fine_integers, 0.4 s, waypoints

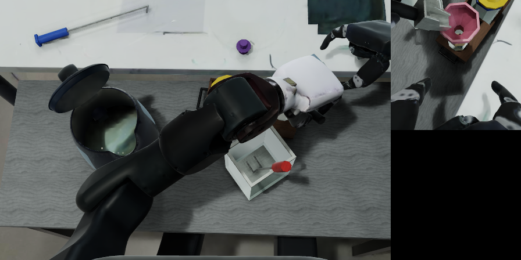R 519 -170 74, -19 40 -90, 89 46 2, 73, tips -1 87 171, -5 175 179, -10 98 117, -31 99 119, -48 100 120. L 424 -129 95, -5 -5 -100, 52 -85 1, 12, tips -7 114 157, -7 155 165, 8 110 110, 33 113 109, 41 115 111. Camera 148 -3 849, 31 9 -95, 5 -100 -8
51859,-17025,7420,-14202,-23434,-3510,7306,-87,8705,17061,-517,17550,17914,-966,9789,11706,-3065,9914,11905,-4784,10045,12044,42441,-12944,9495,29946,8431,-1012,1228,-709,11447,15682,-661,15523,16531,785,10970,10992,3264,11271,10934,4130,11465,11105

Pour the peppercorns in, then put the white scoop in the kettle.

51887,-16984,7462,-14255,-23345,-3382,7817,-85,8797,17042,-512,17480,17934,-966,9789,11706,-3065,9914,11905,-4783,10045,12042,43589,-12152,10553,29244,8273,-3781,0,-708,11425,15690,-661,15535,16534,784,10973,10976,3264,11271,10934,4130,11465,11105
